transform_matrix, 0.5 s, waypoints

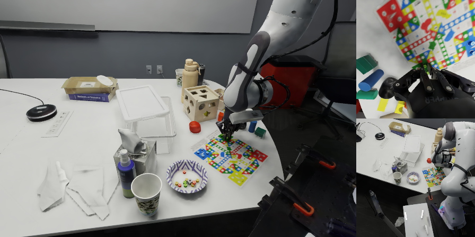R 500 -157 20, 0 0 -100, 47 88 0, 18. Camera 167 515 590, 58 -59 -56, -70 -72 4
matrix: -0.882 0.471 0.001 0.500 0.471 0.882 0.000 -0.157 -0.001 0.001 -1.000 0.020; gripper: 0.018

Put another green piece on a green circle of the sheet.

matrix: -0.819 0.574 0.000 0.495 0.574 0.819 -0.001 -0.052 -0.001 -0.001 -1.000 0.062; gripper: 0.019
